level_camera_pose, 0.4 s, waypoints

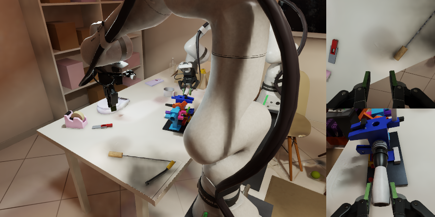R 146 536 1189, -19 54 -82, -93 17 32, 31. L -227 428 808, 0 100 0, 49 0 -87, 33. Camera 642, 0 48 88, 100 1 0
R537634547481554418407517532031 L443607452500600500549500413033

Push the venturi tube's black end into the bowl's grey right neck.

R537634545482555418407517532000 L443607452500600500549500413034
